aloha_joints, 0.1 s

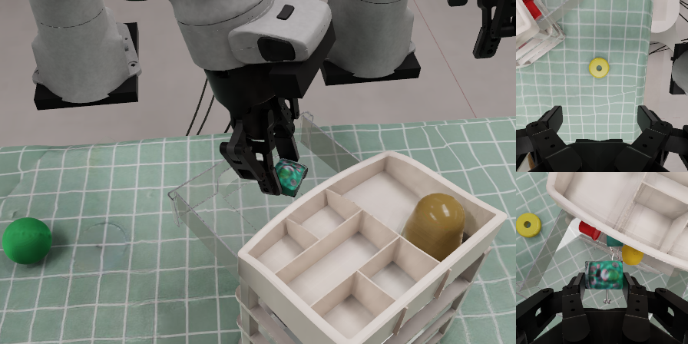R joints 97 -20 -69 -148 -21 154 -60, 418 20 205, 15 25 -96, 86 -51 0, 42. L joints 0 -40 -1 -154 1 112 46, 321 248 300, -5 3 -100, -100 3 5, 85. Camera 843 -58 689, -65 8 -75, 13 99 0
[-0.002, -0.692, -0.018, -2.693, 0.015, 1.956, 0.794, 1.00, 1.692, -0.342, -1.208, -2.575, -0.366, 2.683, -1.043, 0.49]

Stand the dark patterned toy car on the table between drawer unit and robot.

[-0.002, -0.692, -0.018, -2.693, 0.015, 1.956, 0.794, 1.00, 1.577, -0.429, -1.101, -2.584, -0.424, 2.633, -1.018, 0.24]
